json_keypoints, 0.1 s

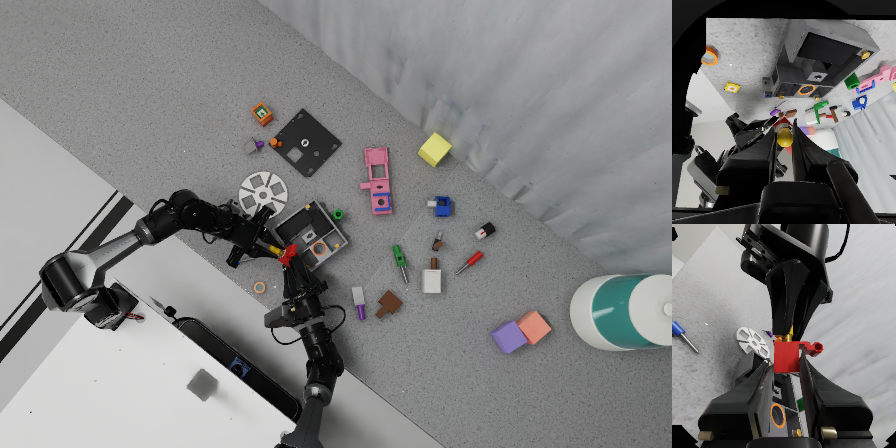R 333 -15 125, 52 85 -5, 56 -30 77, 26. L 335 33 145, 18 -70 -70, 98 3 22, 15. Camera 274 -165 1503, 13 9 -99, 61 -79 1
{"right": {"points": [271.4, -117.8, 130.1, 320.6, -8.5, 106.9, 346.3, -22.1, 142.1]}, "left": {"points": [313.9, 116.8, 228.7, 352.5, 33.8, 149.1, 318.0, 32.7, 141.4]}}

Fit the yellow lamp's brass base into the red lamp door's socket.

{"right": {"points": [271.3, -117.8, 130.1, 327.8, -12.3, 116.8, 339.0, -18.3, 132.3]}, "left": {"points": [314.2, 113.8, 227.9, 345.0, 30.6, 146.5, 325.5, 30.0, 142.1]}}
